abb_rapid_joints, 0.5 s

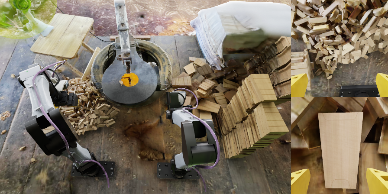R joints 8 86 33 -6 29 8, 316 -240 48, 51 -43 -75, -25 -90 35, 69. L joints 33 94 85 -82 7 27, 252 335 178, 5 -12 -99, 10 -99 13, 81. Camera -121 -29 928, 50 -1 -87, 2 -100 2
T_ROB_R: MoveAbsJ [7.8,86.1,33.1,-6.3,29.2,7.6], vmax, fine, tool0;
T_ROB_R: g_MoveTo 68.9;
T_ROB_L: MoveAbsJ [32.5,94.4,85.3,-82.3,7.4,26.5], vmax, fine, tool0;
T_ROB_L: g_MoveTo 81.3;

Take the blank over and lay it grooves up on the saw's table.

T_ROB_R: MoveAbsJ [6.8,88.7,32.0,-1.0,30.2,6.6], vmax, fine, tool0;
T_ROB_R: g_MoveTo 69.9;
T_ROB_L: MoveAbsJ [32.5,94.4,85.3,-82.3,7.5,26.5], vmax, fine, tool0;
T_ROB_L: g_MoveTo 82.2;
